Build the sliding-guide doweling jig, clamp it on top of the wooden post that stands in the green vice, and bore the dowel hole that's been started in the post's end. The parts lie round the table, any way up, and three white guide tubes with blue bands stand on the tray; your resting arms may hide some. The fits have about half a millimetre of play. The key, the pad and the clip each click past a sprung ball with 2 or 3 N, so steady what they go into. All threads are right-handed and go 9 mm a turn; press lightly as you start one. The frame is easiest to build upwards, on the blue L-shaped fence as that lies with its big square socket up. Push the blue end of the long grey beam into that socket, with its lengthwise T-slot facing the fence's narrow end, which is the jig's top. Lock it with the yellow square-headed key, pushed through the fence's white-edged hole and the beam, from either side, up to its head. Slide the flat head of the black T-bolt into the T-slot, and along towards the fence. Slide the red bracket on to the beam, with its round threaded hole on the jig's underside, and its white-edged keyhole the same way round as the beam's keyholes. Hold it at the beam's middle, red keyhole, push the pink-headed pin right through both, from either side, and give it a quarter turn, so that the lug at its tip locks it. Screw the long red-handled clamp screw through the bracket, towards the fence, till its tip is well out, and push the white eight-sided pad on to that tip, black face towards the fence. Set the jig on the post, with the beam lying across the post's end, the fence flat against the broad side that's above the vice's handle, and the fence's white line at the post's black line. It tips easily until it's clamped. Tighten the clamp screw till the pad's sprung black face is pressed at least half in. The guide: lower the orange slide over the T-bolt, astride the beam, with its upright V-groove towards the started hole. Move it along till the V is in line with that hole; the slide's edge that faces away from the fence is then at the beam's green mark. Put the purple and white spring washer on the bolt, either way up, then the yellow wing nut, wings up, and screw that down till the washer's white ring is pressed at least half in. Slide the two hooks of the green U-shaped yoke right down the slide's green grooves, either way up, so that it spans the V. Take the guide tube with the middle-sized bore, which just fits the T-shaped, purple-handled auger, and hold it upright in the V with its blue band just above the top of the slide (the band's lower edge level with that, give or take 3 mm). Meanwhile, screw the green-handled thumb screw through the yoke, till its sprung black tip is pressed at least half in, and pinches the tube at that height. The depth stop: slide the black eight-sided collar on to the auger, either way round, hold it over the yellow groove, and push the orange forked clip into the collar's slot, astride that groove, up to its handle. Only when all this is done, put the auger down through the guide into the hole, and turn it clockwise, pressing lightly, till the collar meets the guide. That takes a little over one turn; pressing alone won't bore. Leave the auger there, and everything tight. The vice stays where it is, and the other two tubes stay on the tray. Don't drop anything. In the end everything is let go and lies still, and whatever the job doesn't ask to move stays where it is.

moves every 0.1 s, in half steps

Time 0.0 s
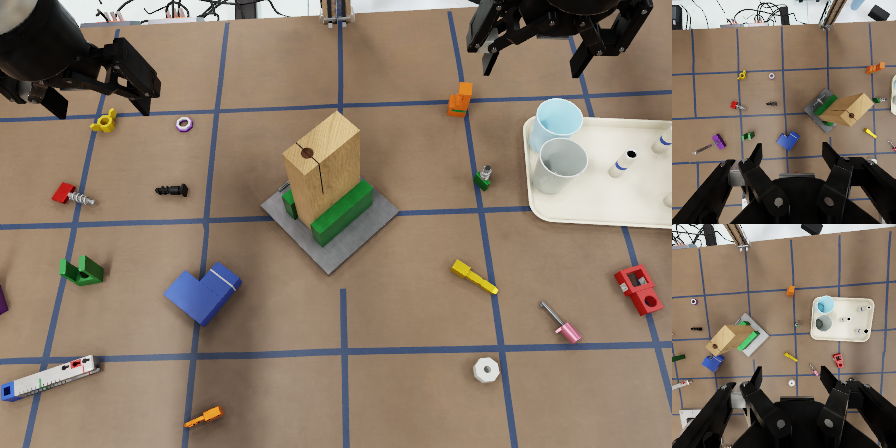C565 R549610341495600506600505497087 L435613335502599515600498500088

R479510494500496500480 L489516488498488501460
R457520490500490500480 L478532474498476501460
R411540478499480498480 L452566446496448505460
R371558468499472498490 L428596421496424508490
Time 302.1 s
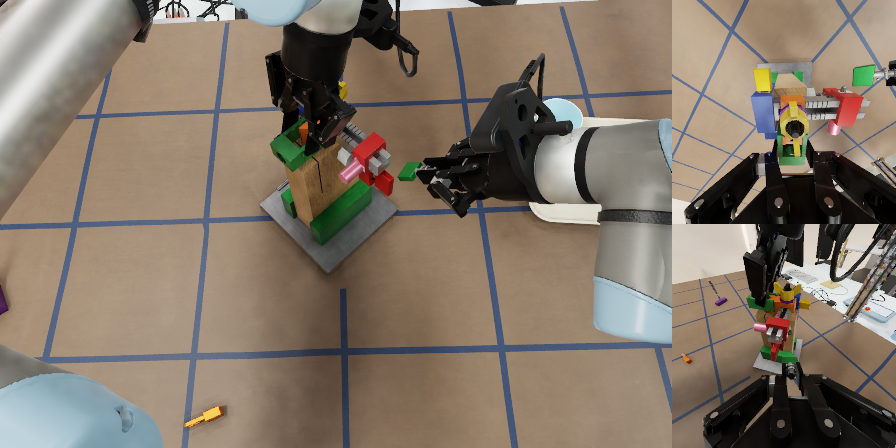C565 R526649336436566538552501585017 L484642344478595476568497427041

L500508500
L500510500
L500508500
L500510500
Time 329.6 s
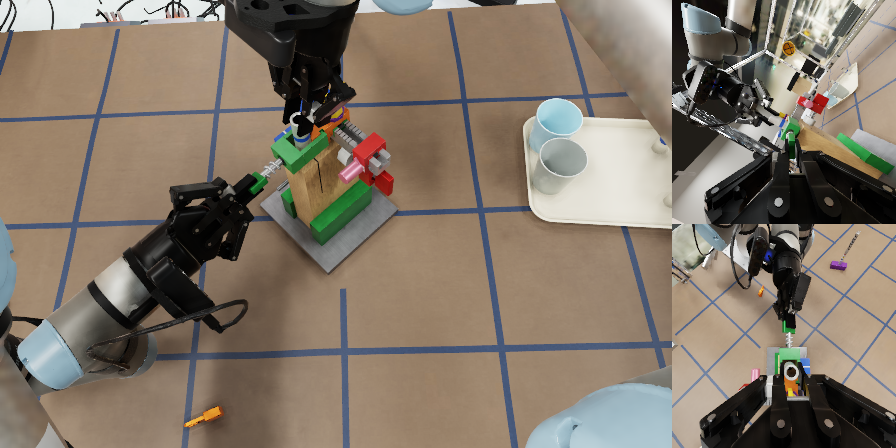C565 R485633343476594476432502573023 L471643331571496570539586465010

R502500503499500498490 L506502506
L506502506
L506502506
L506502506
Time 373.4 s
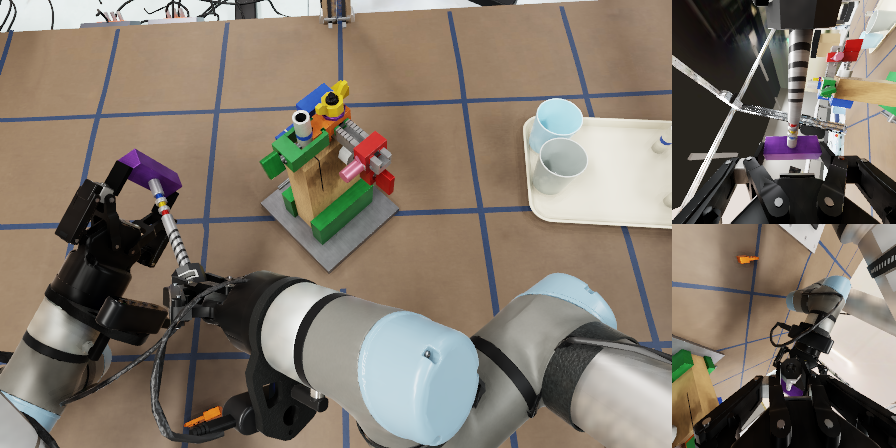C565 R457631292428557539431435468033 L442630328545475586528595513081

R497498507
R497498507
R497498507
R500500500
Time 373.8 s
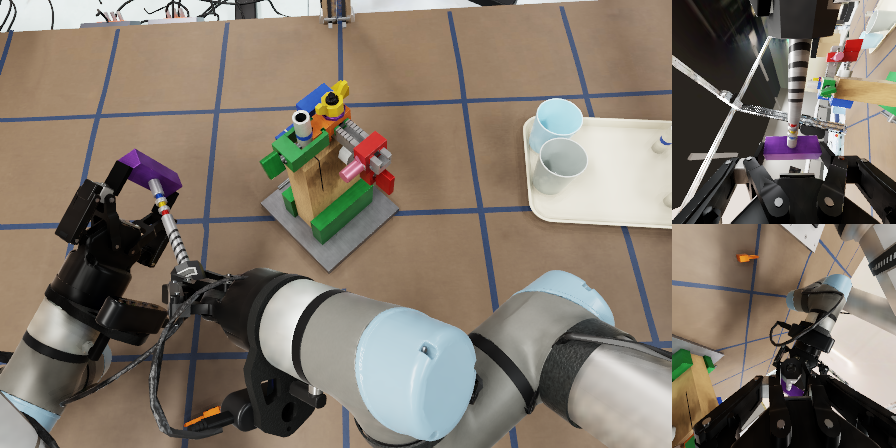C565 R456631293428557539431435468033 L442630328545475586528595513081

R500500500
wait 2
R500502500
hold
R499502503
R499502506
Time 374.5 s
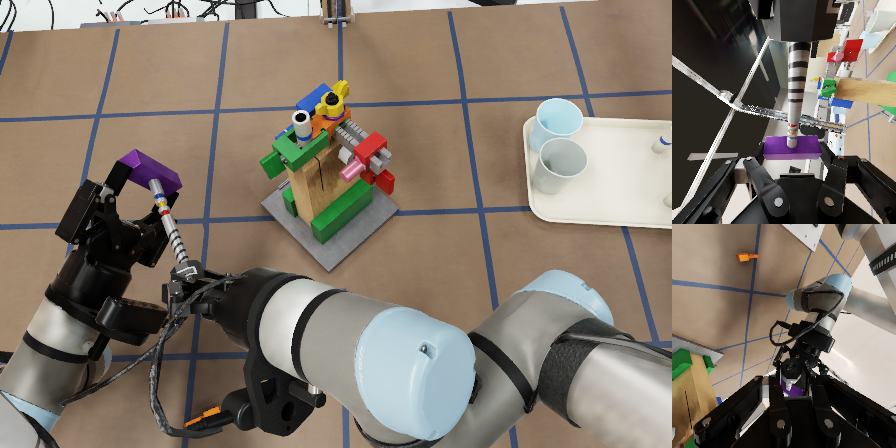C565 R456631293428557539431435468033 L442630328545475586528595513081

R499502506
R498502508
R497500507
R497500507
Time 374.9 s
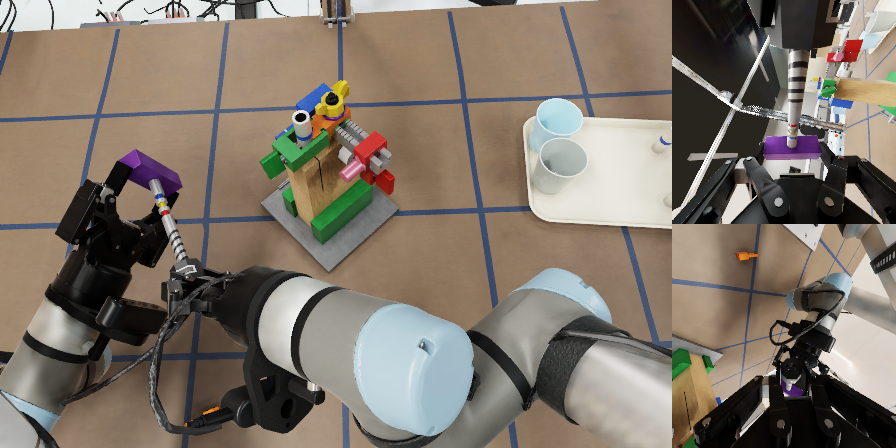C565 R456631293428557539431435468033 L442630328546475585528595513081

R497500507
R497498507
R498498508
R497498509
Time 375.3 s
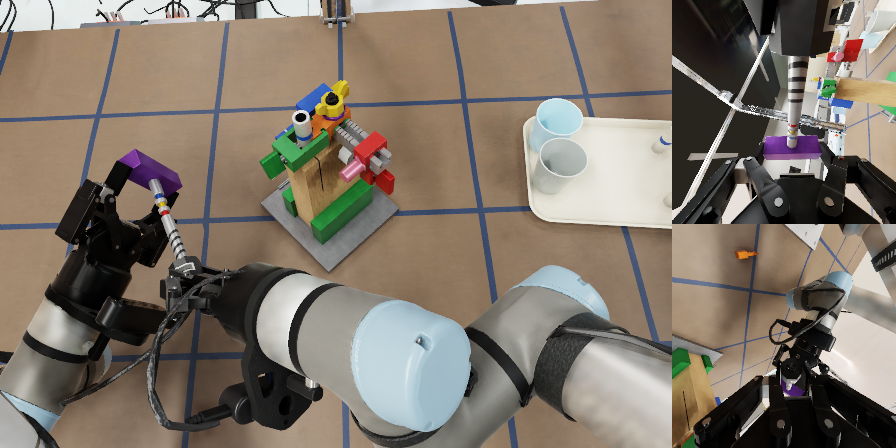C565 R456631294428557539431435468033 L442630328545475586528595513081

R497500509
R497500509
R497500509
R497500507
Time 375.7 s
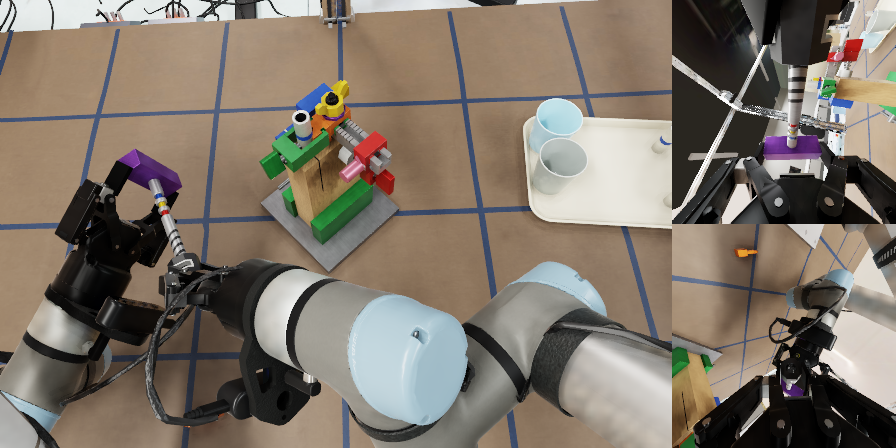C565 R455631295428557539431435468033 L442630328545475586528595513081

R497498507
R497498507
R497498507
R498498508
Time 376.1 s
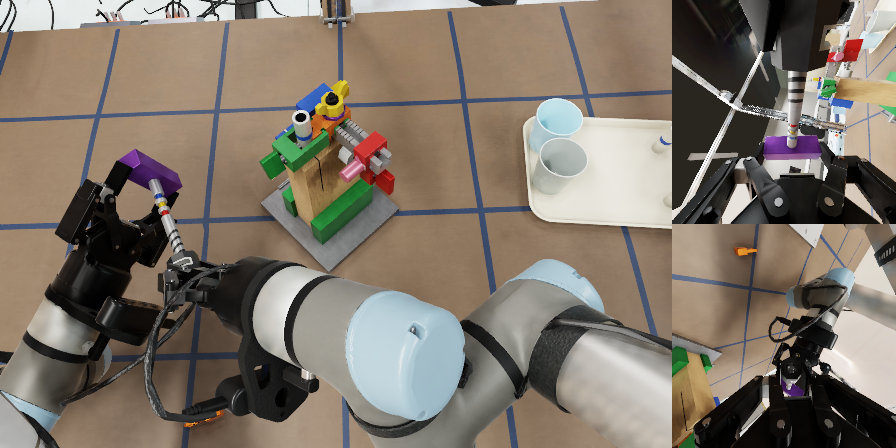C565 R455631296428557539431435468033 L442630328545475586528595513081

R497498509
R497498509
R497498509
R497498509
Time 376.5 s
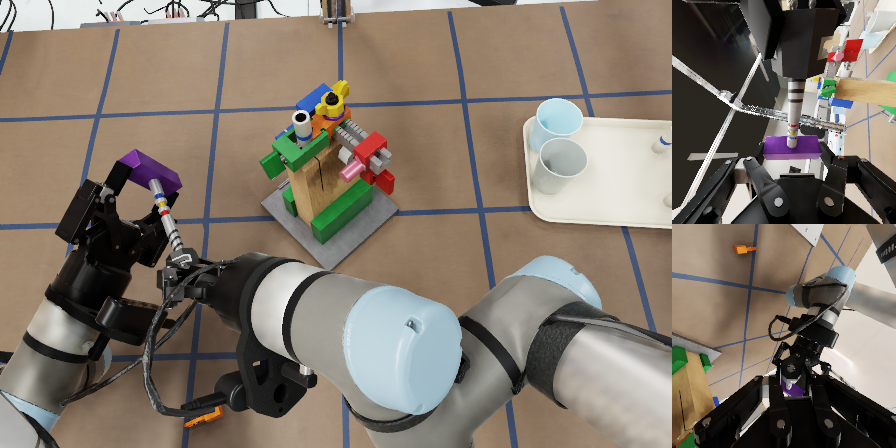C565 R455631296428557539431435468033 L442630328545475586528595513081

R497498509
R497498509
R497498509
R497498509
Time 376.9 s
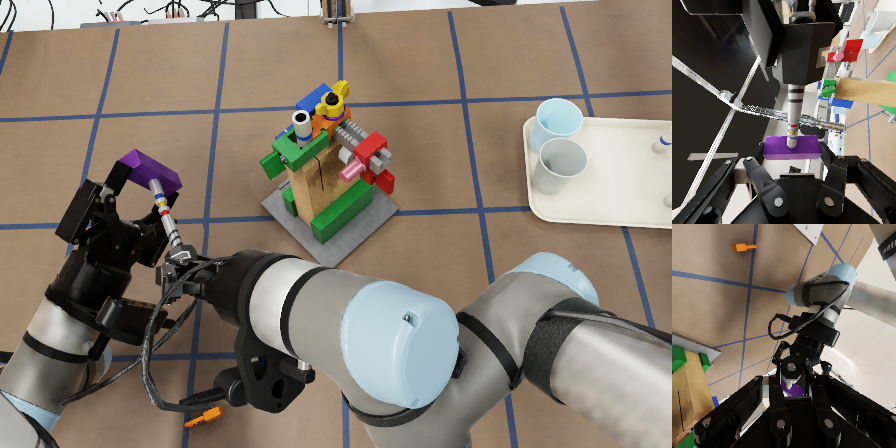C565 R454631297428557539431435468033 L442630328545475586528595513081

R497498509
R497498509
R497498509
R497498507
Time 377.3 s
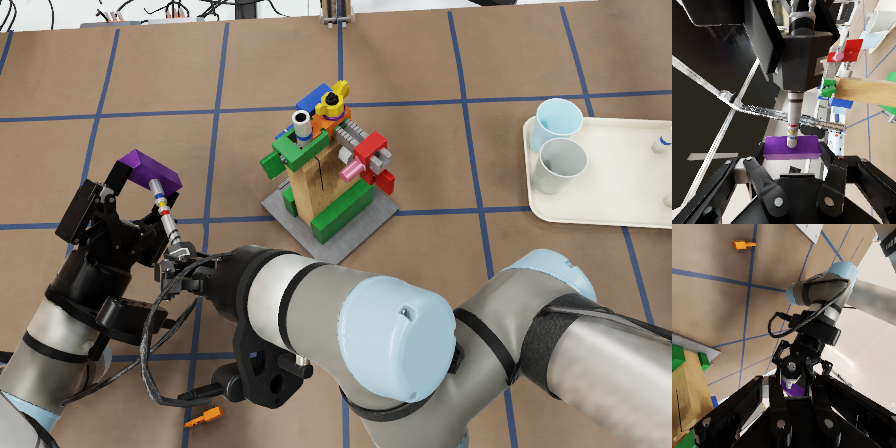C565 R454631298428557539431435468033 L442630328545475586528595513081

R497498507
R497498507
R497498509
R497498509
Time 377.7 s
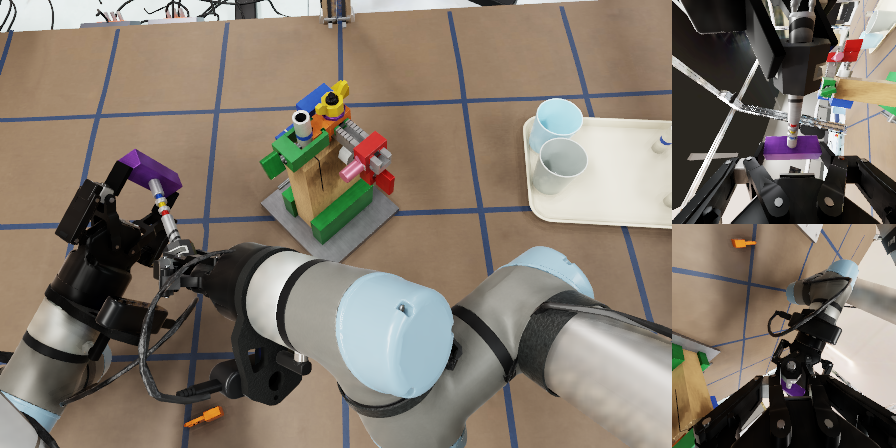C565 R453631299428557539431435468033 L442630328545475586528595513081

R497498509
R497498509
R497498509
R497498509
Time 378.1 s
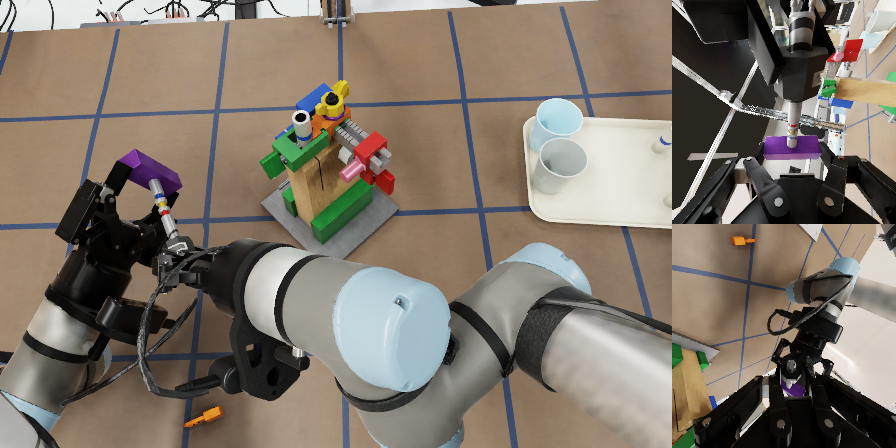C565 R453631300428557539431435468033 L442630328545475586528595513081

R497498509
R496498508
R496496508
R496496508
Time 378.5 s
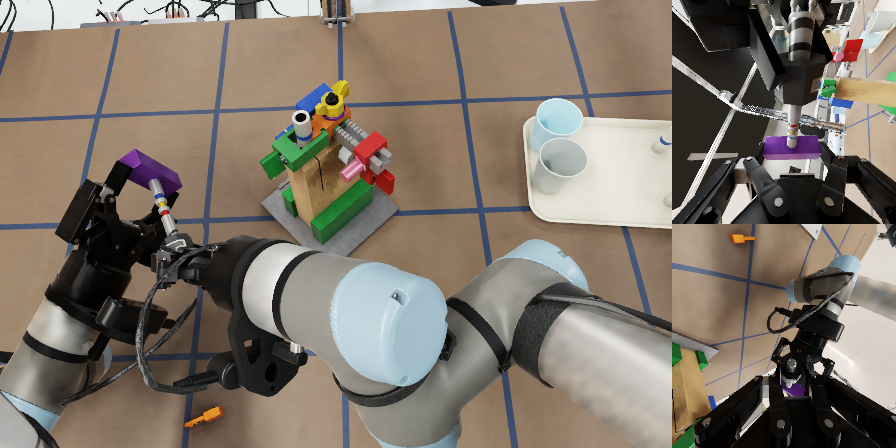C565 R452631301428557539431435468033 L442630328545475586528595513081

R497496509
R497496509
R497496509
R498496508
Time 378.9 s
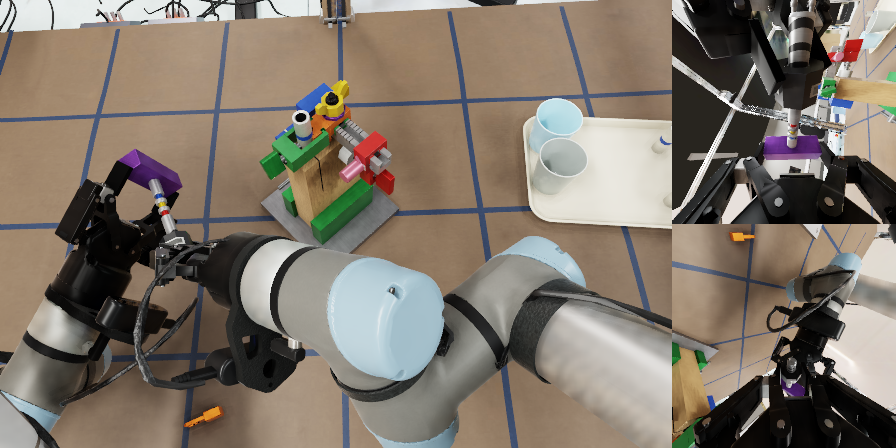C565 R452631302428558539431435468033 L442630328545475586528595513081

R498498508
R497498509
R497498509
R497498509
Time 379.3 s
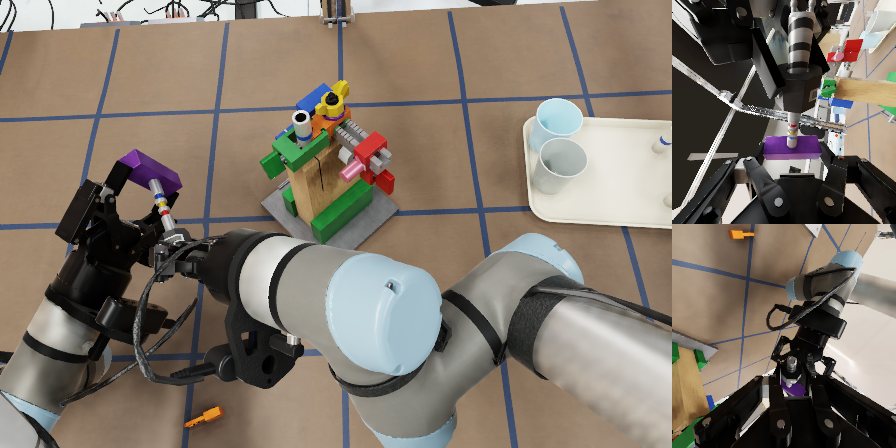C565 R452631302428557539431435468033 L442630328545475586528595513081

R497498509
R497498509
R497498509
R497498509
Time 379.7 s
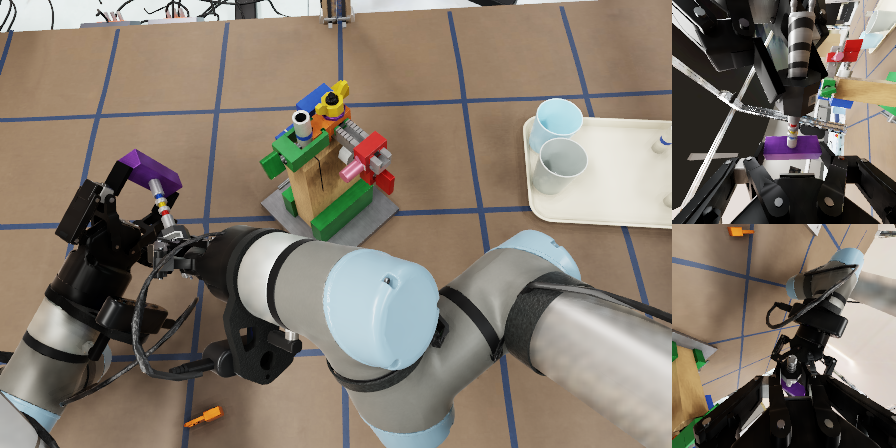C565 R451631303428557539431435468033 L442630328545475586528595513081

R497498509
R498498508
R498498508
R497498509
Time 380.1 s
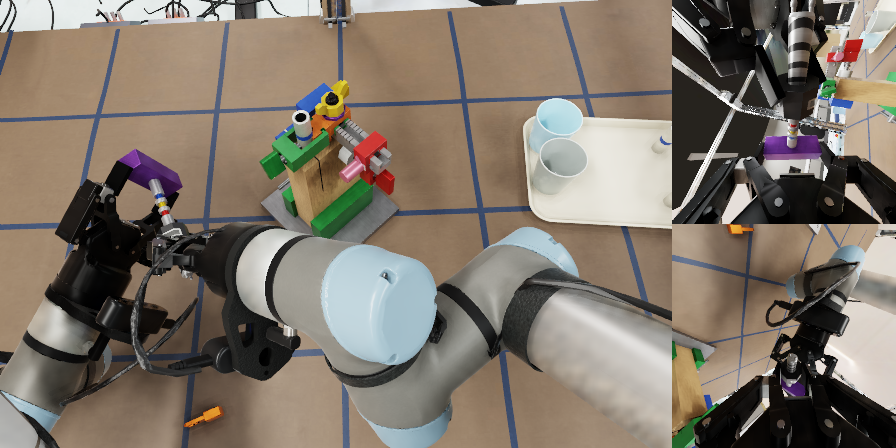C565 R451631304428557539431435468033 L442630328545475586528595513081

R497498509
R497496509
R497498509
R496498508
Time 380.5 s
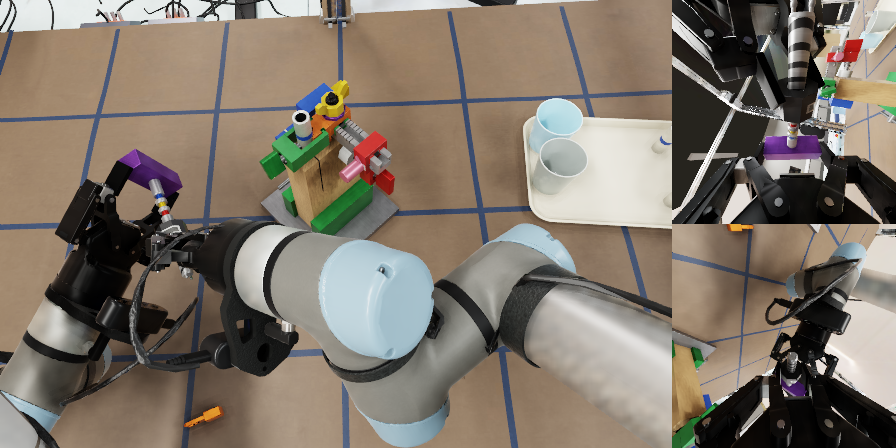C565 R450631305428557539431435468033 L442630328545475586528595513081

R496498508
R496496508
R497496509
R497496509
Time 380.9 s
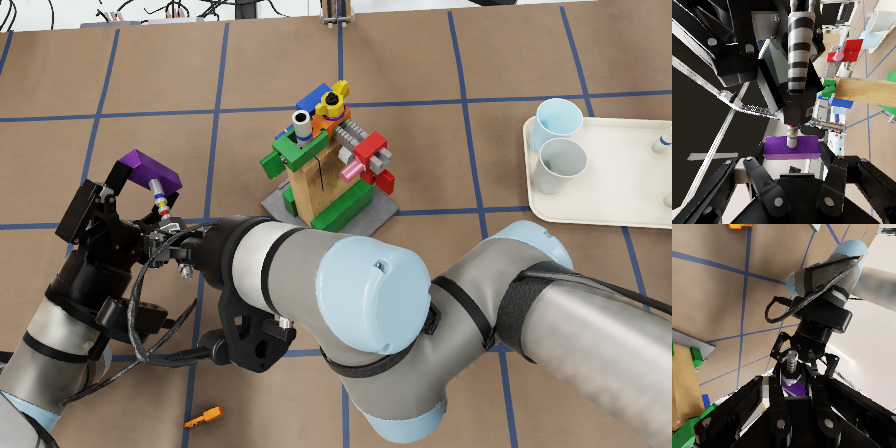C565 R450631306428557539431435468033 L442630328545475586528595513081

R497496509
R497496509
R497496509
R498496508
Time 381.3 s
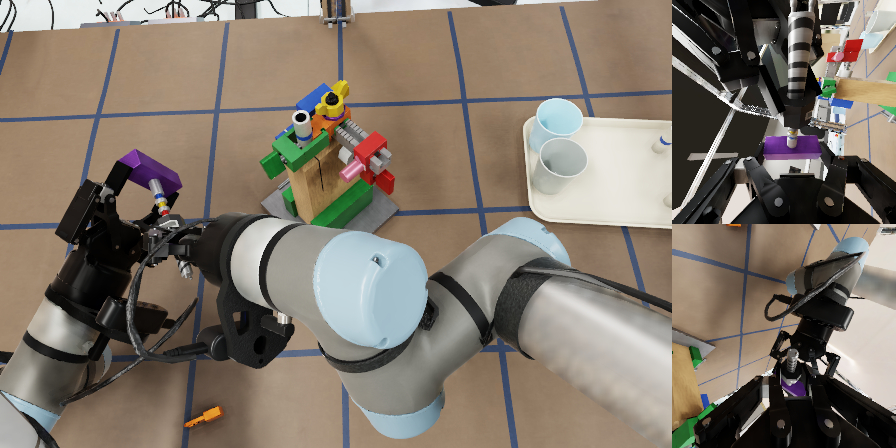C565 R450631307428558539431435468033 L442630328545475586528595513081

R498498508
R497498509
R497498509
R497498509
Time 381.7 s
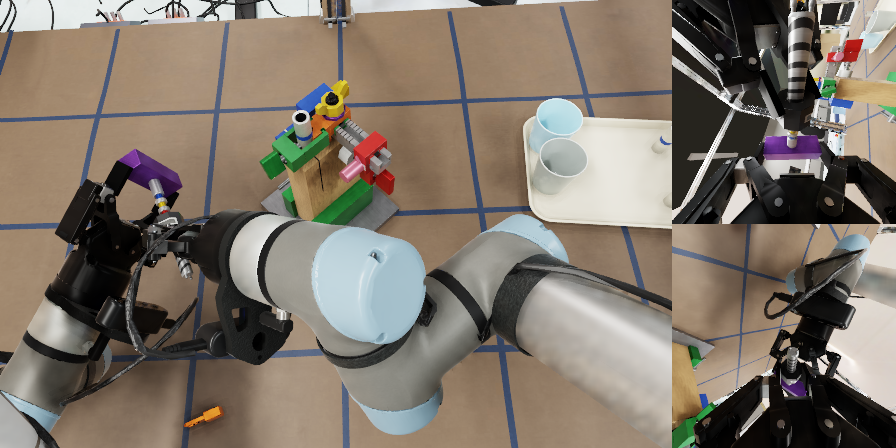C565 R449631308428557539431435468033 L442630328545475586528595513081

R497498509
R497498509
R497498509
R497498509
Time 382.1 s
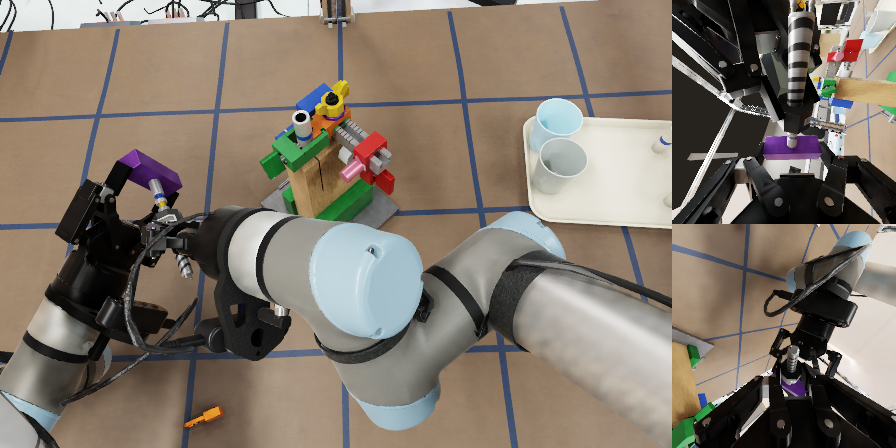C565 R449631308428557539431435468033 L442630328545475586528595513081

R497498509
R497498509
R498498508
R498498508
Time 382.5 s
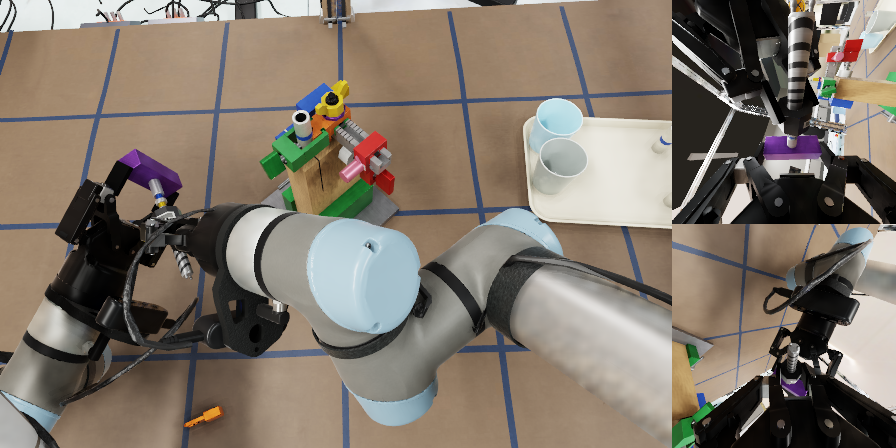C565 R448631309428557539431435468033 L442630328545475586528595513081

R497498509
R497498509
R497498509
R497498509
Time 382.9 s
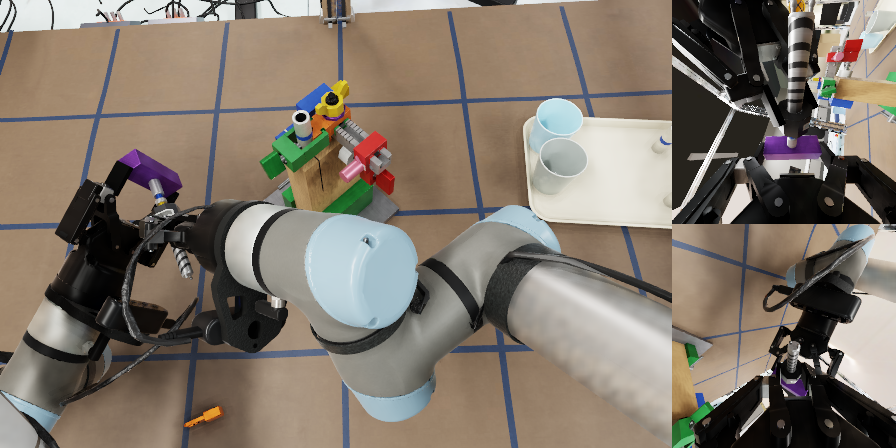C565 R448631310428557539431435468033 L442630328545475586528595513081

R497498507
R497498507
R497498509
R497498509
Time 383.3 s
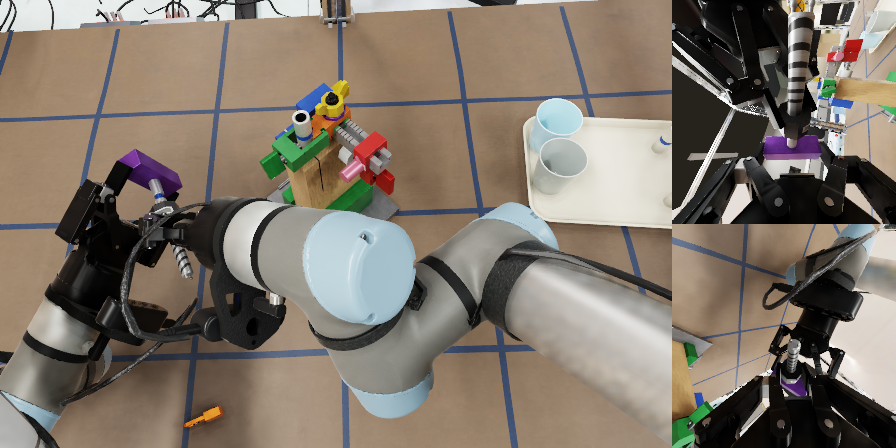C565 R448631311428557539431435468033 L442630328545475586528595513081

R497498509
R497498509
R497498509
R496498508
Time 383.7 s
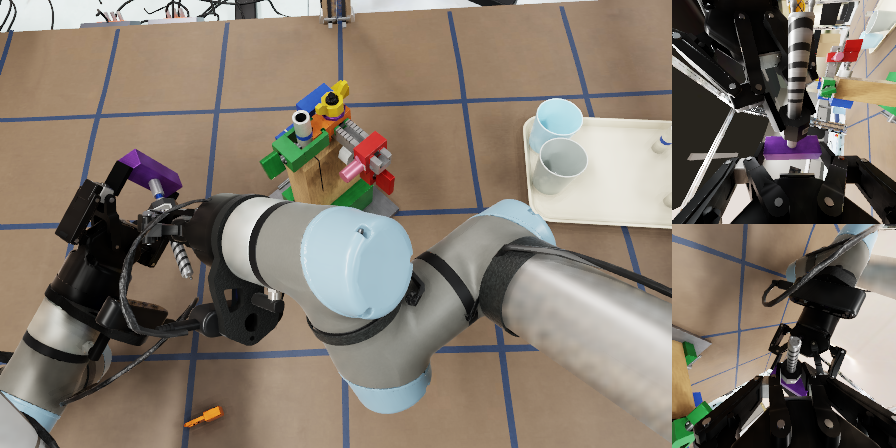C565 R447631312428557539431435468033 L442630328545475586528595513081

R496498508
R496498508
R497496509
R498496508
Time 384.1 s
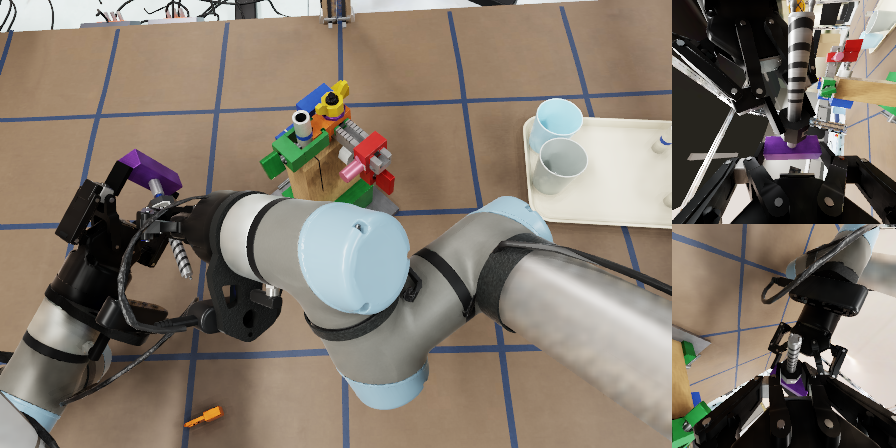C565 R447631313428557539431435468033 L442630328545475586528595513081

R498496508
R497496509
R497496509
R497498509
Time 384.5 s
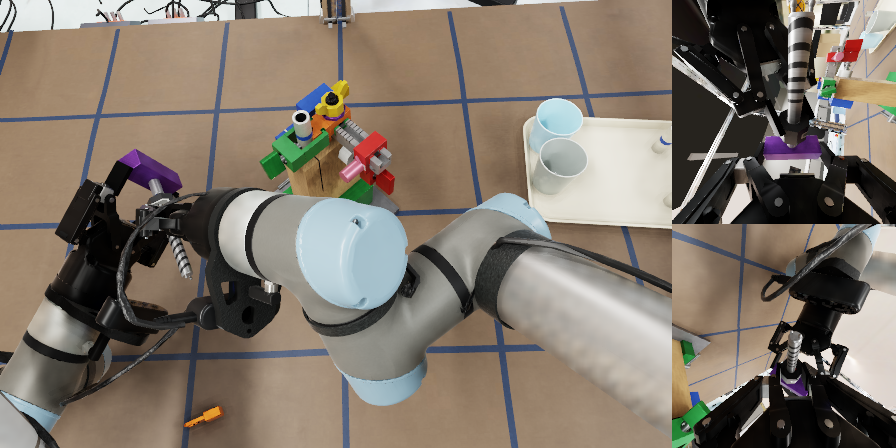C565 R446631314428558539431435468033 L442630328545475586528595513081

R497498507
R499498506
R499498503
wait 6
R499498503
hold
R499500503
hold
hold
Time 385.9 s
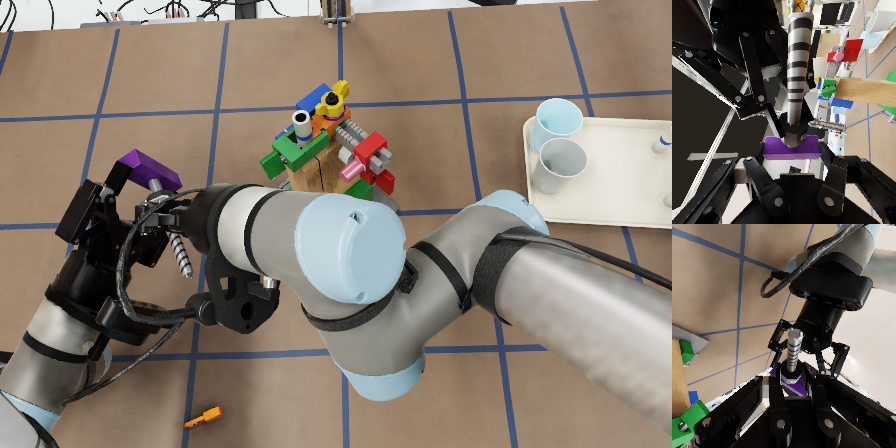C565 R446631314428557539431435468033 L442630328545475586528595513081

hold
hold
R500500500500500500514
R500500500500500500512
R500500500500500500512
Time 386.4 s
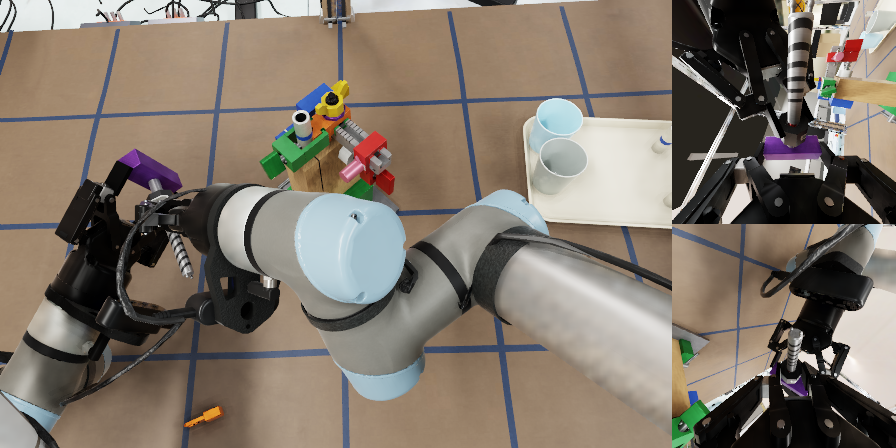C565 R446631315428557539431435468033 L442630328545475586528595513081

R500500500500500500512
R500502500500500500510
R502506499
R502506499
R502506499
R501506497
R501506497
R501506497
R501504497
R501504497
R501504497
R508498494
R515490490
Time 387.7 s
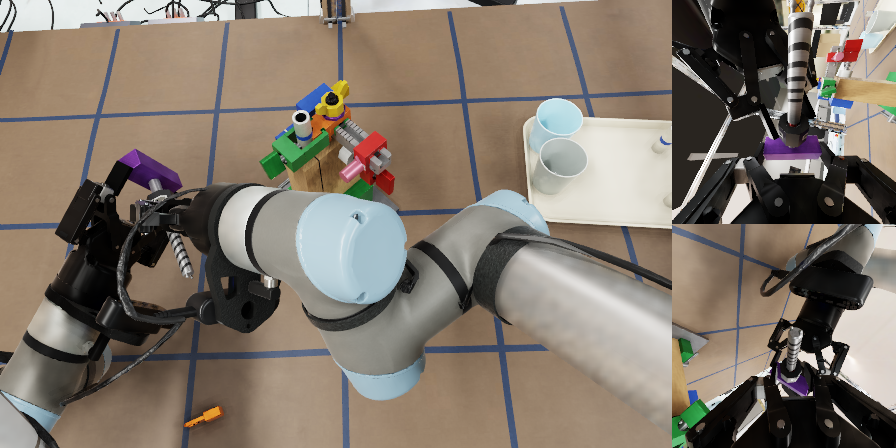C565 R446631315428557539431435468044 L442630328545475586528595513081

R542468477
R567446463
R586440452488504501486
R601442445476508504486
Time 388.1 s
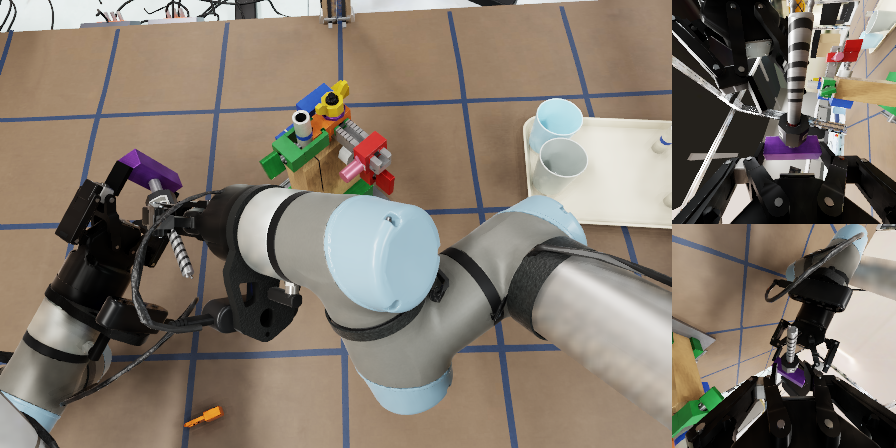C565 R453626311428558539431435469044 L442630328545475586528595513081

R611476439455514508486
R621510432438520512490
R607560419421528514500
R593600409409534515500
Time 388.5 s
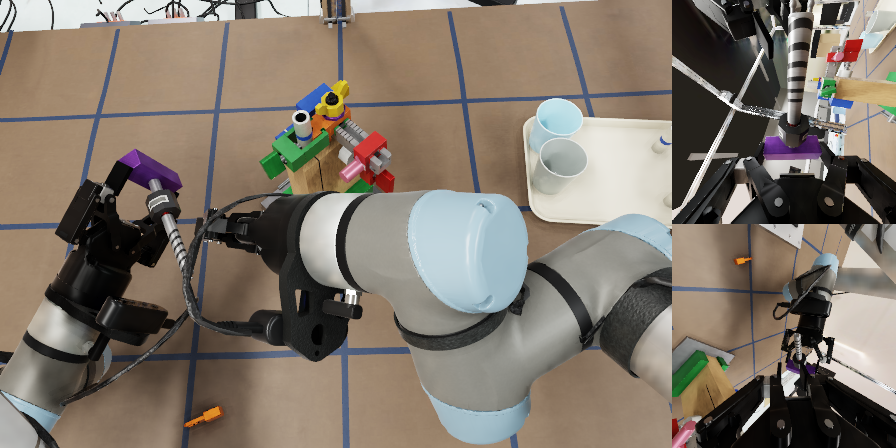C565 R467626303428563530432427491030 L442630328545475586528595513081

R563638396399542514500
R537662386391546513500
R511678380386550509500
R493686377382554504500
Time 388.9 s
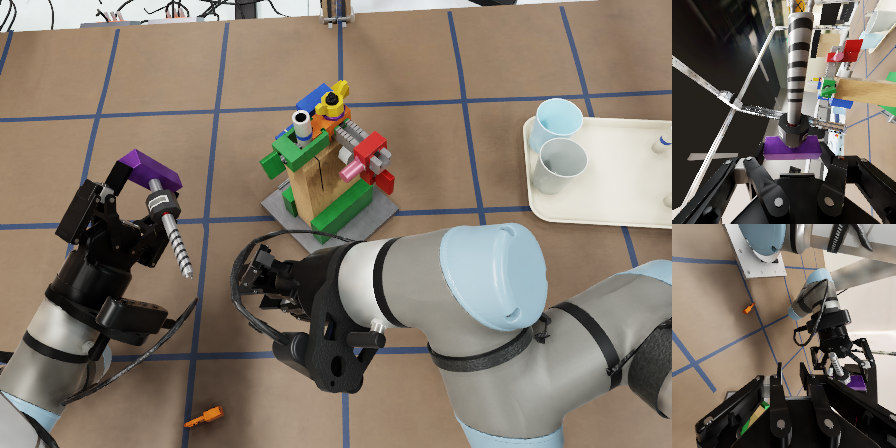C565 R472644290429569514439429535030 L442630328546475585528595513081

R470690378381556498500
R451690379380558496500
R433686384381560490500
R419684388380560486500
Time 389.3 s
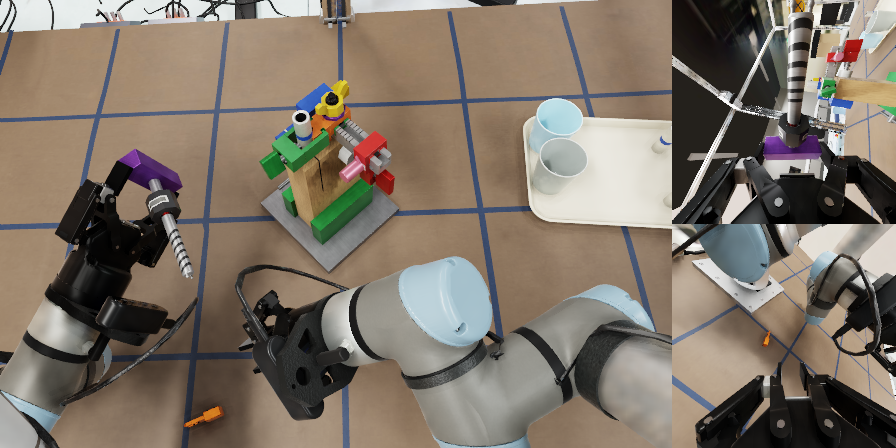C565 R467667276431572495452459578030 L442630328546475585528595513081

R420670404397552486500
R423656419415544487500
R439622444443530490500
R454594463464518493500
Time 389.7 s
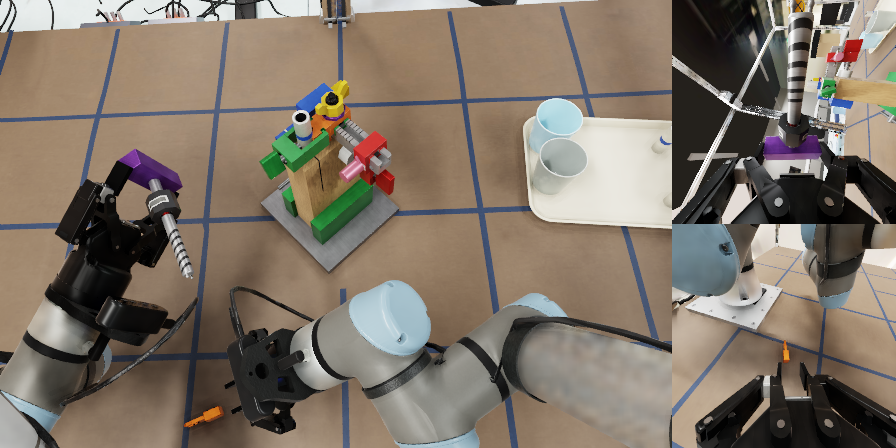C565 R458686266432571481468494594030 L442630328546475585528595513081

R471560478482510495500
R482536488492504498500
R491518494
R495508496
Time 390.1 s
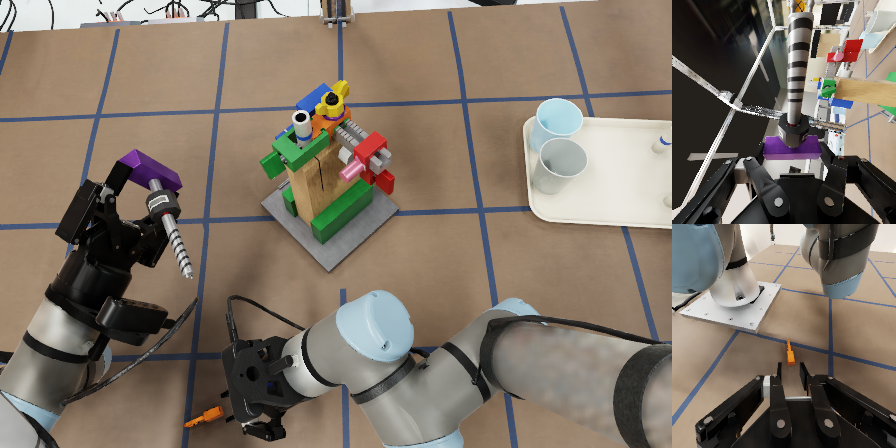C565 R455692265432571479471500596030 L442630328546475585528595513081

R497504499
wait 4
R489506502500494500500
R482514502500488500500
R466532496499484498500
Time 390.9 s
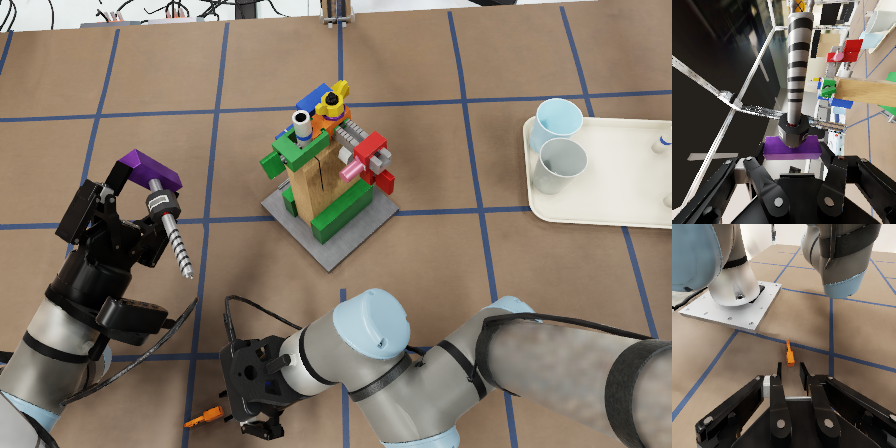C565 R454693265433571478469500595030 L442630328546475585528595513081

R456546491499480498500
R453548488499484498500
R457546485500490500500
R468536488
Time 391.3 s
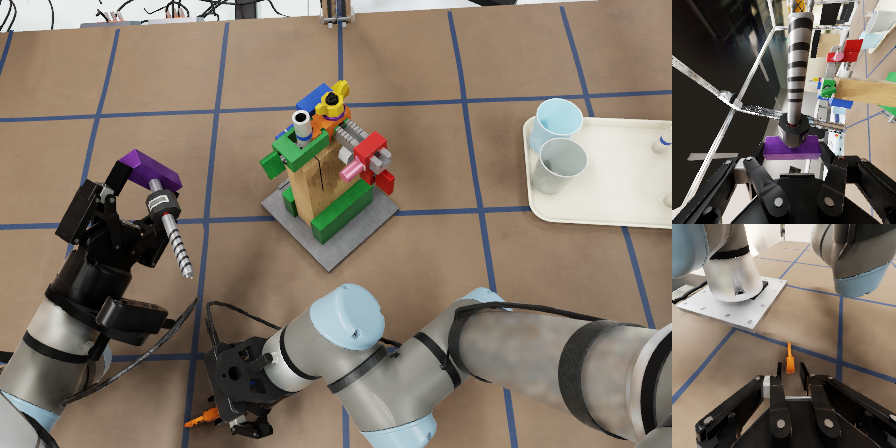C565 R449698264435571473462500593030 L442630328546475585528595513081

R477526491
R487516494500498500470
R493508497500500500470
R496504498500500500470
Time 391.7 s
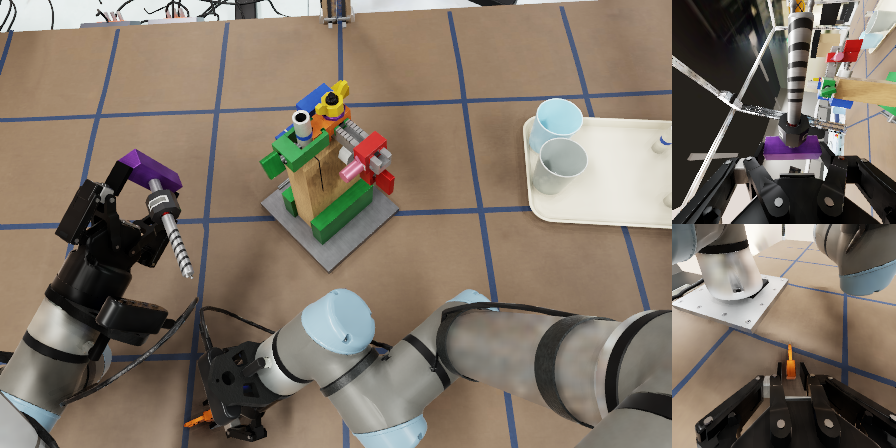C565 R447700263435571473462500592023 L442630328546475585528595513081

hold
R500502500500500500484
R500502500500500500486
R500502500499500498486
R500502500499500498486
hold
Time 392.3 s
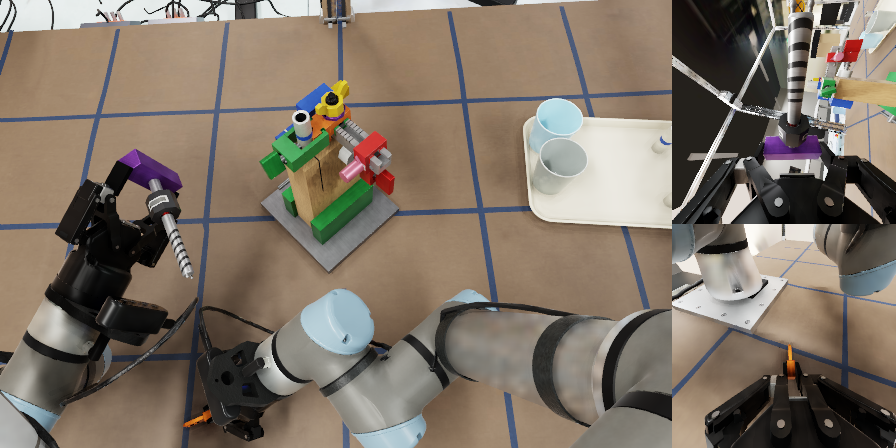C565 R447701263435571473462500592014 L442630328546475585528595513081

hold
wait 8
R502490499
R502478499
R502440499
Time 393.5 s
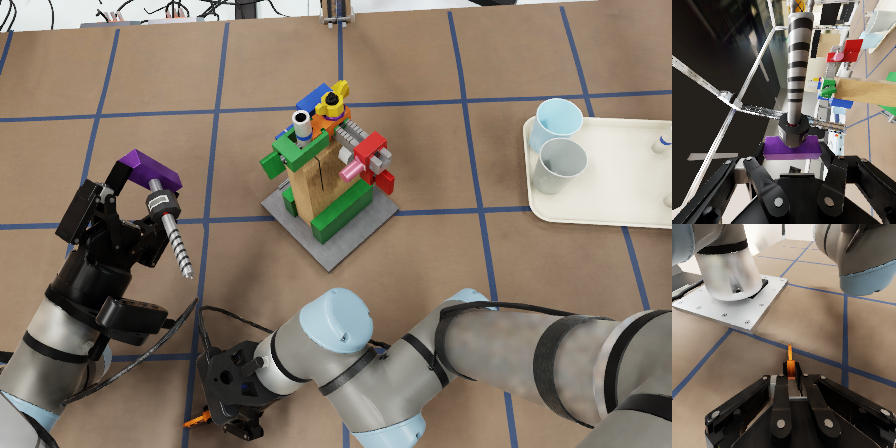C565 R447700263435571473462501592014 L442630328545475585528595513081

R502404499
R514380510519480507490
R529368522538460513490
R561360548564430520490
